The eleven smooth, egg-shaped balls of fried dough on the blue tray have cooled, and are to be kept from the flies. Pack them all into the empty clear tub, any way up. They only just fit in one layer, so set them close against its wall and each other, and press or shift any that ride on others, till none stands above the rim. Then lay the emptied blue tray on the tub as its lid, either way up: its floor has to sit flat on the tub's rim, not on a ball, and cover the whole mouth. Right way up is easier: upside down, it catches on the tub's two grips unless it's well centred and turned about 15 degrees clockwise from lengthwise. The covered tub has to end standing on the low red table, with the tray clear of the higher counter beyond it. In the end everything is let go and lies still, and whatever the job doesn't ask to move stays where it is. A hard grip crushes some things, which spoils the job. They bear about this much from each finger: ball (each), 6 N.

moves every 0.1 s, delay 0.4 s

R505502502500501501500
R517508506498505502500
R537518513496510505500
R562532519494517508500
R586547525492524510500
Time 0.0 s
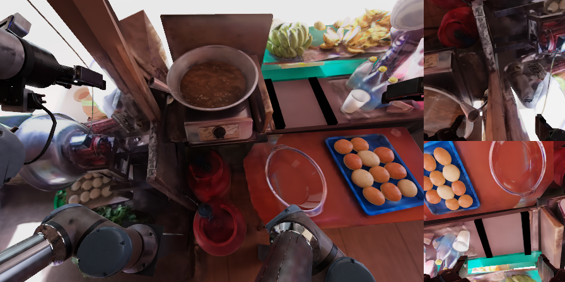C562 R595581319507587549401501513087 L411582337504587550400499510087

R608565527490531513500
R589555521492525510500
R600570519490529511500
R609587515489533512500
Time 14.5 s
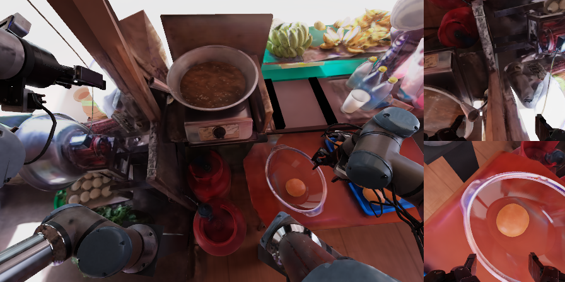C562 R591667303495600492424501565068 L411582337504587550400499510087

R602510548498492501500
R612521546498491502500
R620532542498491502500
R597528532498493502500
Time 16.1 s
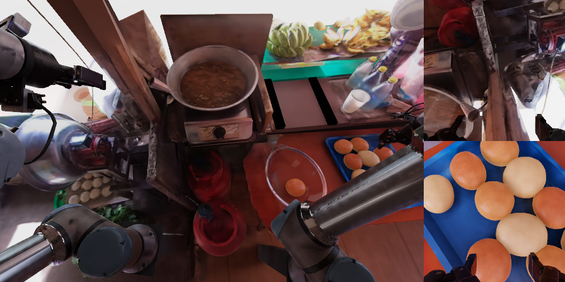C562 R680690334492599485411500546068 L411582337504587550400499510087

R502501500
hold
hold
hold
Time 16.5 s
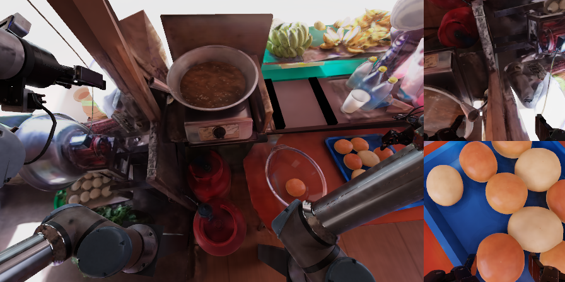C562 R684693334492598484411500545068 L411582337504587550400499510087

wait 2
R499506500
R499512500500499500500
R499518500500498500500
R498521500
R498523500
R498524500
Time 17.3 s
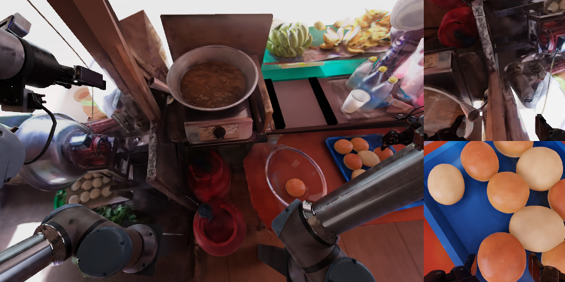C562 R684693334492598484410500544068 L411582337504587550400499510087

R498525500
R498523500
R498517500500499500490
R498512500500499500490
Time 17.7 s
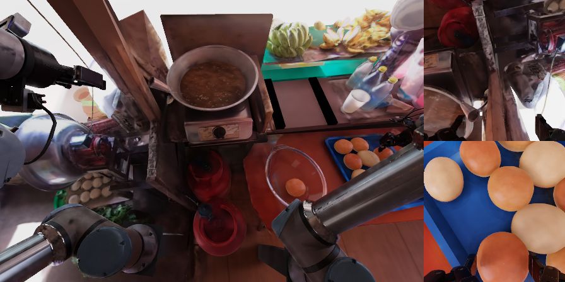C562 R685698334493598484410500543068 L411582337504587550400499510087

R498507500500499500490
R498504500
R497503500
R497502500
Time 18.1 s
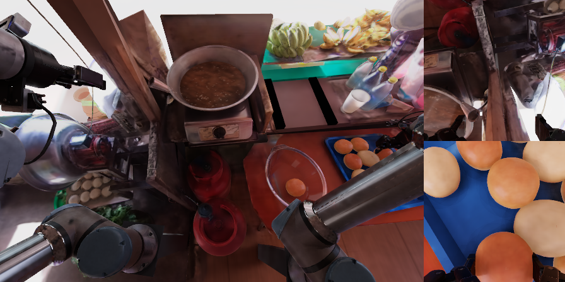C562 R685703334493598484410500543068 L411582337504587550400499510087

R498501500
R498501500
hold
hold
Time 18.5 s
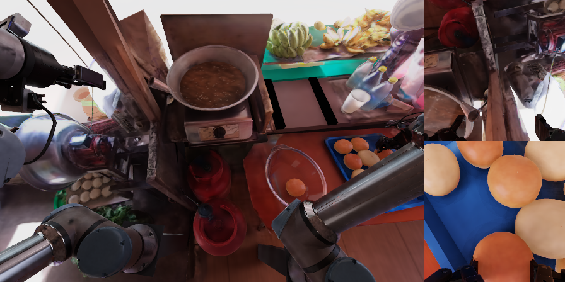C562 R685704334493599484409500542058 L411582337504587550400499510087

hold
hold
R501490500
R501480500
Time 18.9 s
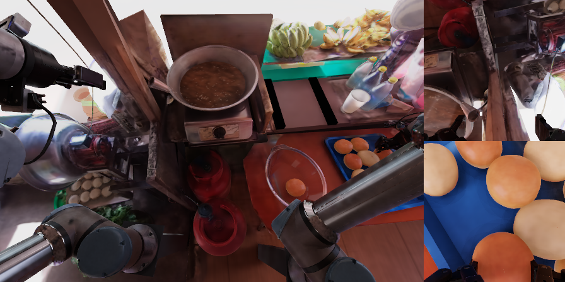C562 R684704334493598484409500542058 L411582337504587550400499510087

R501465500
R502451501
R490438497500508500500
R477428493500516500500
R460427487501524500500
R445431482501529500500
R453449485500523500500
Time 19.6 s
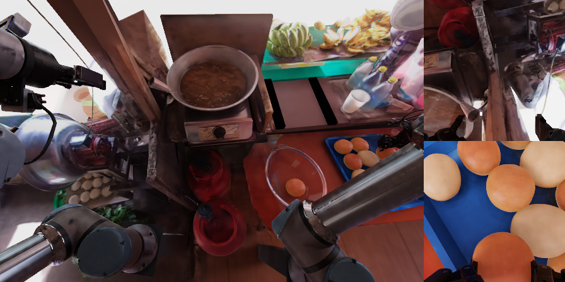C562 R683698334492598484409500542058 L411582337504587550400499510087

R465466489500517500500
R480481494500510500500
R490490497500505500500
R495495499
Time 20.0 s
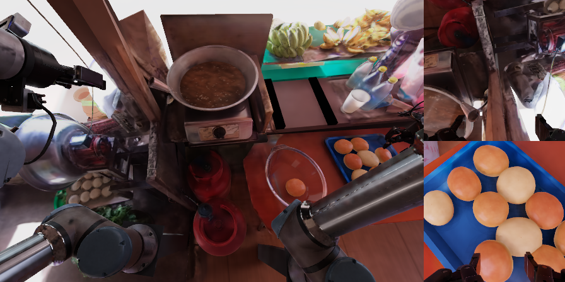C562 R676682332490598485418500557059 L411582337504587550400499510087

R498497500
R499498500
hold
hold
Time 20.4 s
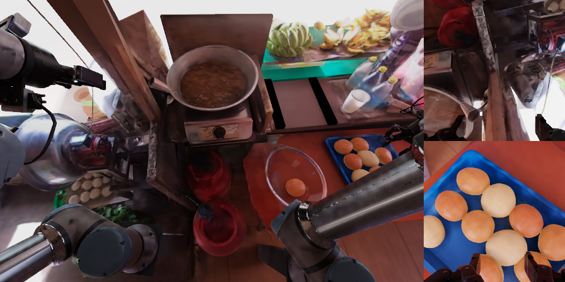C562 R669676329488598486424500565059 L411582337504587550400499510087

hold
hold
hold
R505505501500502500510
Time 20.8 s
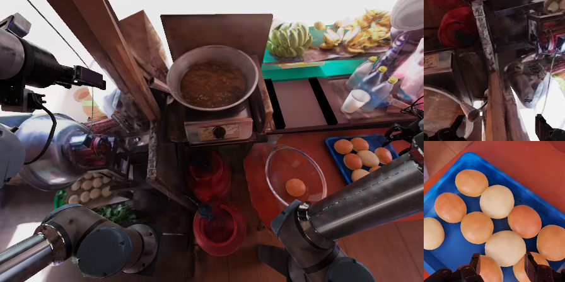C562 R669675329488598487425500566059 L411582337504587550400499510087

R509509502500504500510
R512514503500507500510
R516516503500508499509
R517518504500509499500
R517518504500509499500
R517518504500509500500
R515516503500509500500
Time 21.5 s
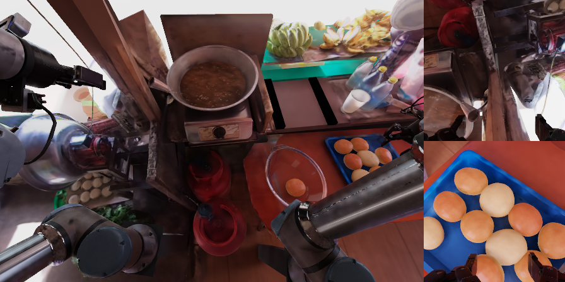C562 R670677330488598487426500568068 L411582337504587550400499510087

R514515503500508500500
R513514503500508500500
R513513503500507500500
R512512502500506500500
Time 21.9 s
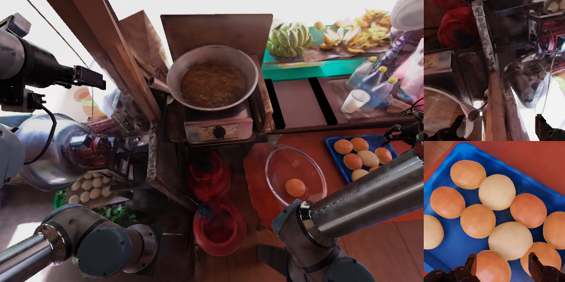C562 R673681331487598488432500573068 L411582337504587550400499510087

R511511502500506500500
R510510502500505500500
R509509502500505500500
R509509502500505500500
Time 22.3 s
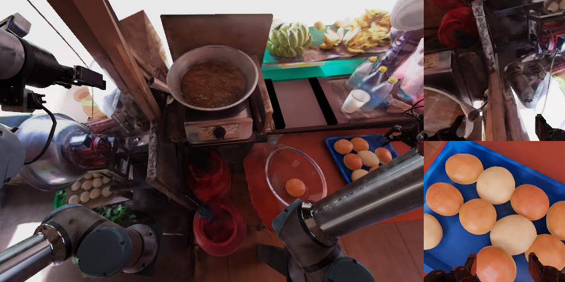C562 R676684332486598489436500577068 L411582337504587550400499510087

R508508501500504500500
R508507501500504500500
R507506501500503500500
R506506501500503500500
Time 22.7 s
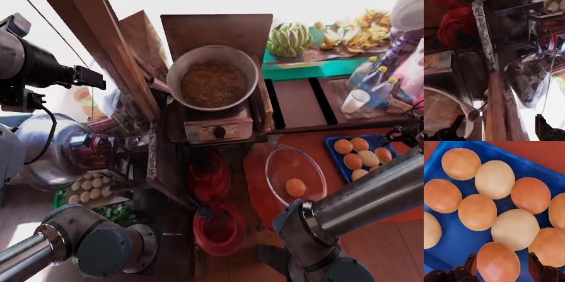C562 R678687332486598489439500580068 L411582337504587550400499510087

R506505501
R505505501500503500500
R505504501
R505504500
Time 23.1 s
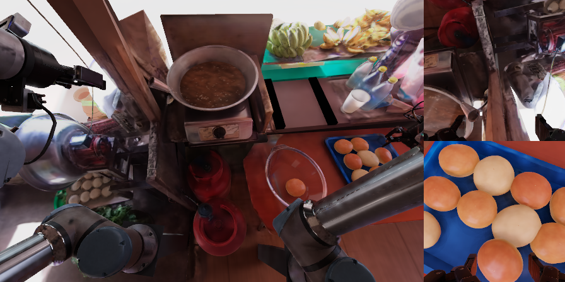C562 R680688332485598489442500581068 L411582337504587550400499510087

R504504500500502499500
R504504500
R504504500500502499500
R504504500
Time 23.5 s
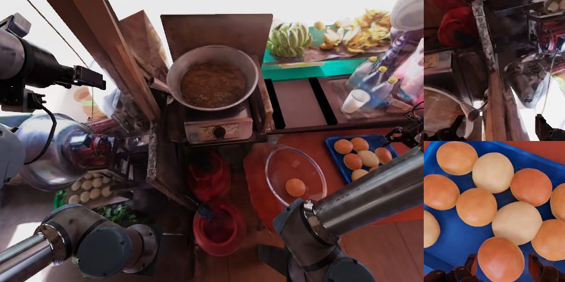C562 R681689333485598490443500582068 L411582337504587550400499510087

R504504500500502500500
R504504500
R504503500500503500500
R504503500
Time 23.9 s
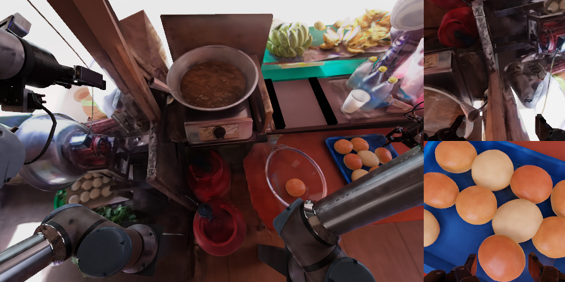C562 R682690333486598490444500583068 L411582337504587550400499510087

R504503500
R503502500
R503502500
R502501500
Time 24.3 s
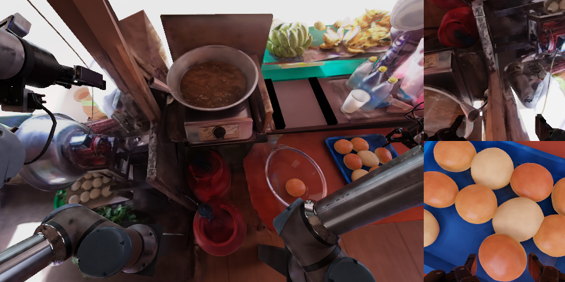C562 R682691333485598490445500584068 L411582337504587550400499510087

hold
hold
hold
hold
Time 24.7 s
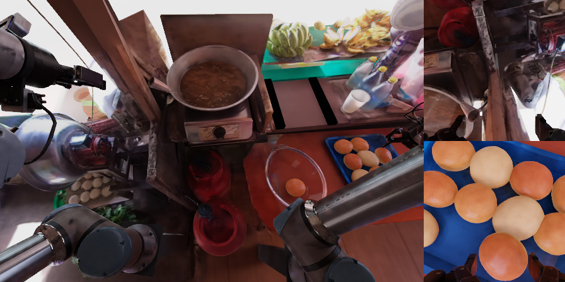C562 R683691333485598490447500585068 L411582337504587550400499510087

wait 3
R499501500500503502500
R497502500500513508500
R495502500498525515500
R493501501496537523500
R492498501493545528500
R493494502491546529500
R494493502492539524500
R496494501494528517500
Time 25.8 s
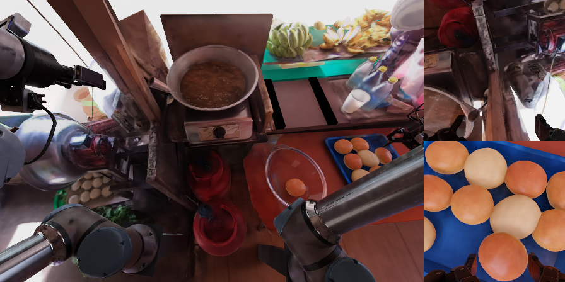C562 R683692333479597492455498589068 L411582337504587550400499510087

R498496501496517511500
R499498500498509506500
R499499500499504503500
hold
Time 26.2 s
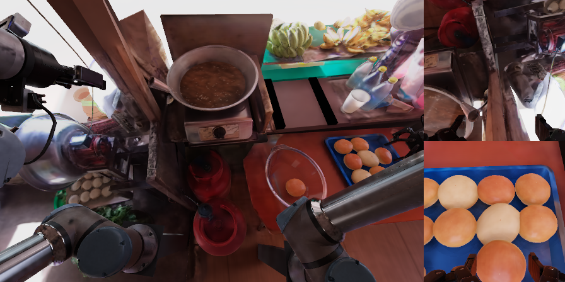C562 R681691333456590498490497599068 L411582337504587550400499510087

hold
hold
hold
R500506500
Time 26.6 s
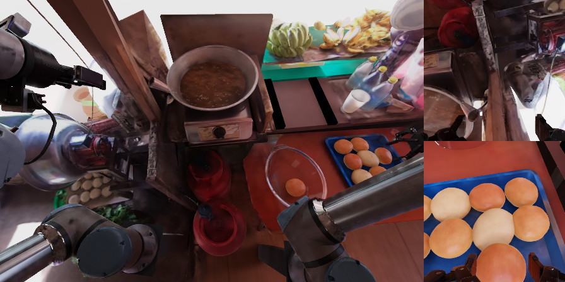C562 R681691334450587501501500600068 L411582337504587550400499510087

R499512500
R499517501
R499522501
R498524501
R498519501
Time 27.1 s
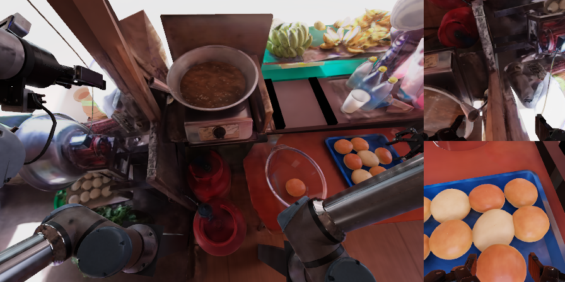C562 R681691334450586501502500600068 L411582337504587550400499510087

R498520501
R498520501
R499522501
R499522500
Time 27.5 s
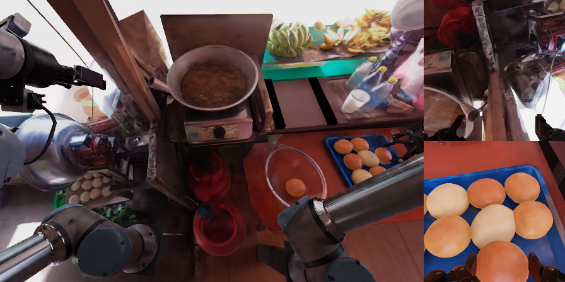C562 R681695334450586501502500600068 L411582337504587550400499510087

R499517500500500500491
R499512500500500500491
R499507500500500500491
R499504500
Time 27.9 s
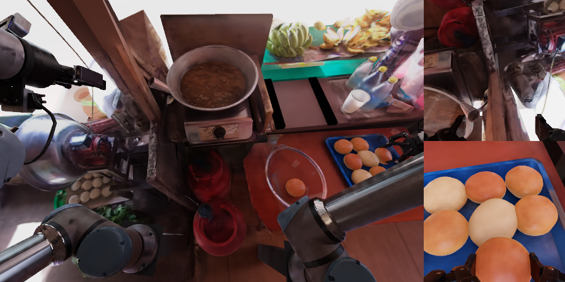C562 R681700334450586501502500600068 L411582337504587550400499510087

R499502500
R499502500
hold
hold
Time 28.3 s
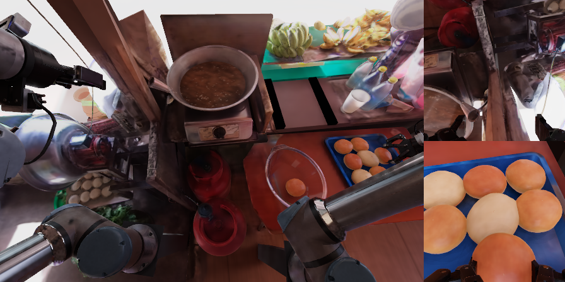C562 R681703334450586501502500600060 L411582337504587550400499510087

hold
hold
hold
hold
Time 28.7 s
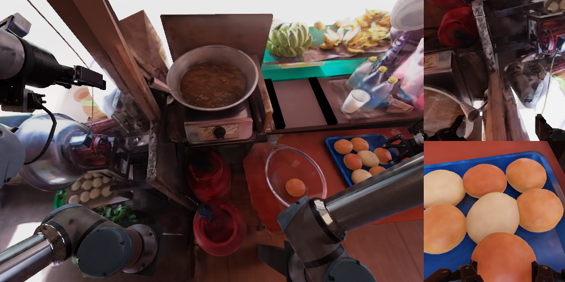C562 R681704334450586501502500600059 L411582337504587550400499510087

R500489500
R500479500
R500464500
R501451501
R490438497501492496500
R478429492502485493500
R460429486503479490500
R445432480504474488500
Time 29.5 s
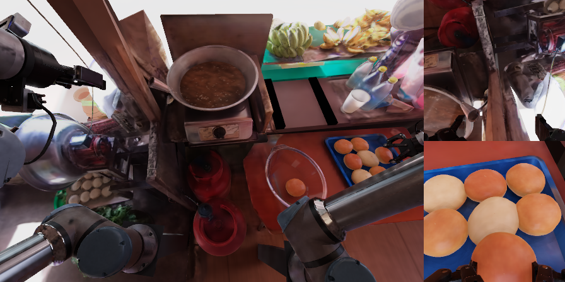C562 R680700334449586501502500600059 L411582337504587550400499510087

R454450483503479491500
R467467488503485493500
R481482493502492496500
R491491496501496498500
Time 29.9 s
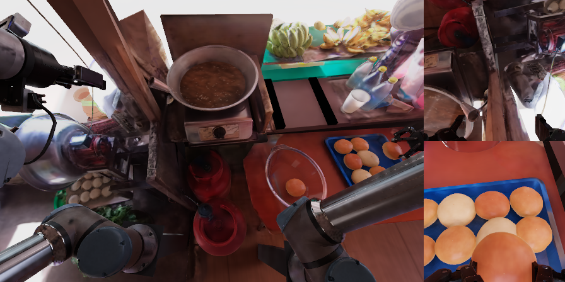C562 R675685332454589497492499600059 L411582337504587550400499510087

R496495498
R498497499
R500498500
hold
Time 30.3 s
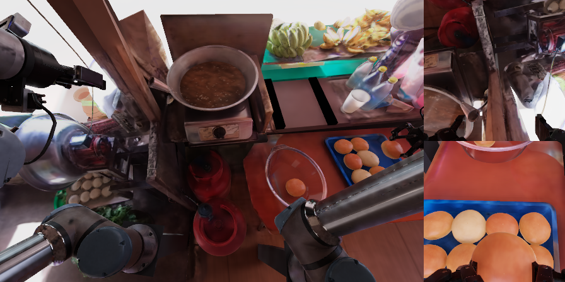C562 R666675329460591493477497597059 L411582337504587550400499510087

hold
hold
hold
R495499501
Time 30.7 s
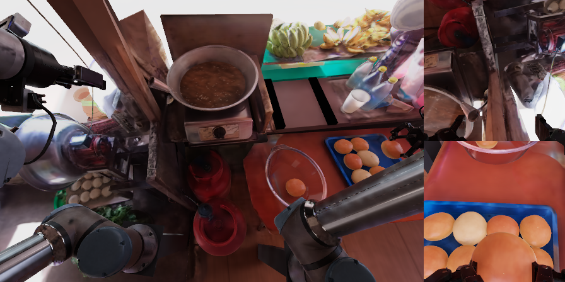C562 R665674328461592493476497597059 L411582337504587550400499510087

R480497503500498499500
R456493506500495498500
R427490507500491496500
R398488504501487494500
R373488498501484493500
R395491495501487494500
R382494486501485493500
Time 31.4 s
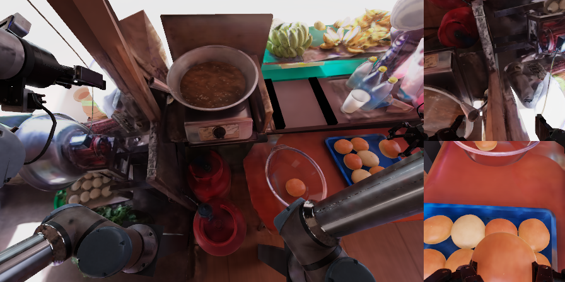C562 R661673329461592493475497597059 L411582337504587550400499510087

R371499474502484493500
R396501476502487494500
R384506464502485494500
R378511451503484493500
